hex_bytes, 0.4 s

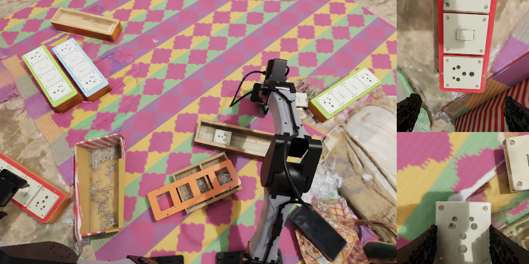R 254 739 440, 12 88 46, 96 0 -26, 51. L -496 603 42, -11 99 7, 46 -1 89, 84. Camera 764, 0 93 36, 100 0 0

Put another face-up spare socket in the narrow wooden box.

8D37F86357FE7F38008D98008008008008008001B8
